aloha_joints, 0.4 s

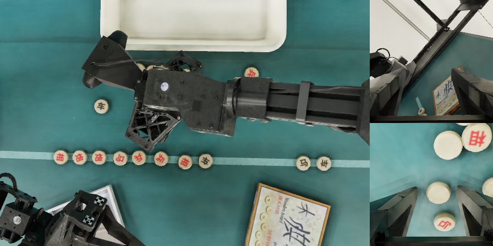R joints -7 40 -14 1 64 24, 65 36 13, 0 0 -100, 85 -53 0, 38. L joints -21 5 59 1 -64 45, -154 67 188, -37 -93 1, -65 25 -71, 45. Camera -10 2 863, 5 1 -100, 2 -100 -1
[-0.361, 0.079, 1.022, 0.021, -1.110, 0.789, 0.74, -0.124, 0.696, -0.240, 0.023, 1.118, 0.412, 0.63]

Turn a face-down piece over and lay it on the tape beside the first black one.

[-0.361, 0.079, 1.022, 0.021, -1.109, 0.789, 0.74, -0.124, 0.697, -0.240, 0.023, 1.118, 0.412, 0.19]
